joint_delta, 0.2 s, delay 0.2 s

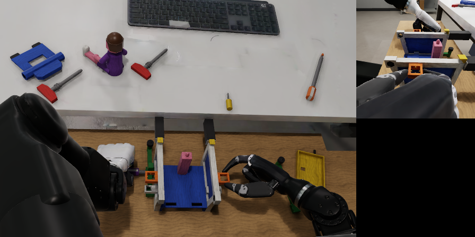R joints -10 -5 4 6 -24 9 34, 386 -24 -26, -5 94 -34, 100 6 0, 23, tips -22 92 167, -23 137 174, -27 102 120, -46 104 116, -64 103 111. L joints -68 28 -133 9 -60 21 56, 429 175 -104, 7 -31 -95, 100 7 5, 17, tips -5 95 163, -4 135 174, 7 99 121, 26 105 118, 44 109 116. Camera 8 192 713, 57 -13 -81, -2 -99 14

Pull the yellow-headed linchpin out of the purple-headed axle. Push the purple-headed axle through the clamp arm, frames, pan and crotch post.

R500500500500500500500477t500500500 L484470469500459489522483t500500500i500500500m500500500l500500500
